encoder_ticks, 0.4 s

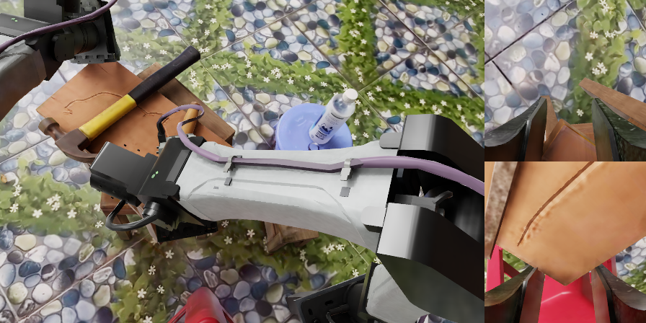R joints 50 108 66 -45 12 57, 206 -74 5, 18 -11 -98, -13 -99 9, 38. L joints -27 160 142 -25 0 -14, 594 -10 7, 65 -34 -68, -30 -94 19, 36. Camera 96 -40 589, 31 -25 -92, -31 -94 15
2618,3282,2794,1532,2185,2697,38,1736,3869,3667,1760,2053,1884,36

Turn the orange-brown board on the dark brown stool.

2454,3189,2689,1657,2181,2266,36,1790,3791,3569,1581,2072,1655,34
